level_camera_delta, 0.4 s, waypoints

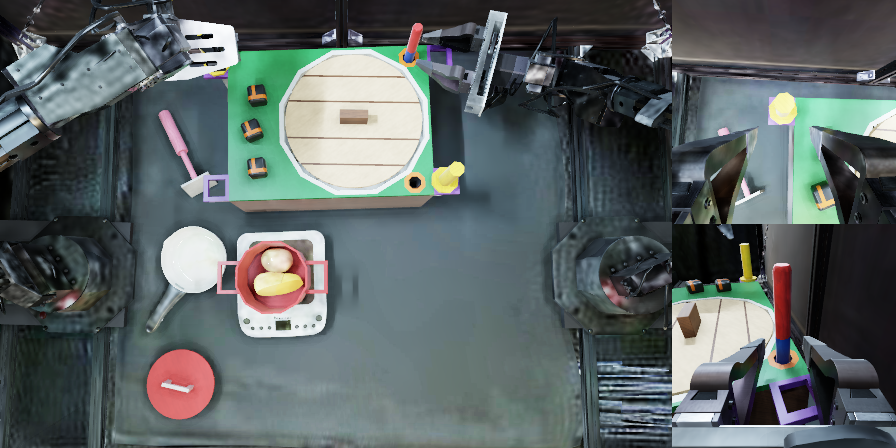R 137 689 340, -95 16 25, 26 1 97, 33. L -202 616 307, 0 87 49, 100 -2 5, 43. Camera 851, -1 99 11, 100 1 0

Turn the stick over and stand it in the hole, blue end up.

R471504507500500500501 L500501500501500500501
